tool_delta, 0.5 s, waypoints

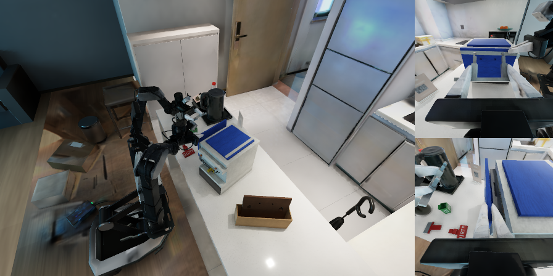R -38 780 817, 71 33 62, 65 0 -76, 10. L -68 772 981, 71 -5 -70, -70 0 -71, 76. Camera 1055, 0 70 71, 100 0 0

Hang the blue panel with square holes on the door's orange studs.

R499515500499500500490 L500500500500500500459
